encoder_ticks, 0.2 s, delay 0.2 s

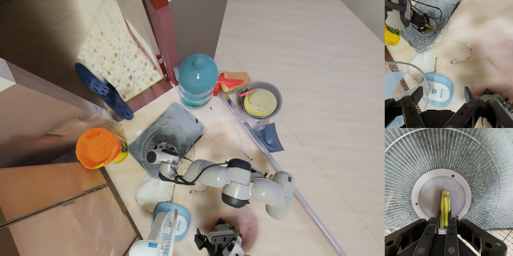R joints 16 50 5 -80 -9 118 27, 651 -20 36, -13 -14 -98, -3 -99 15, 16. L joints -41 -77 6 -162 18 99 19, 241 143 387, 32 1 -95, -81 -51 -28, 87. Camera 528 -131 1191, 10 -14 -99, -81 -59 0
2232,2615,2099,1140,1942,3396,2351,16,1586,1169,2111,199,2257,3174,2270,87

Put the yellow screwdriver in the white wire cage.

2230,2647,2104,1183,1921,3395,2359,0,1586,1169,2111,199,2257,3174,2270,87
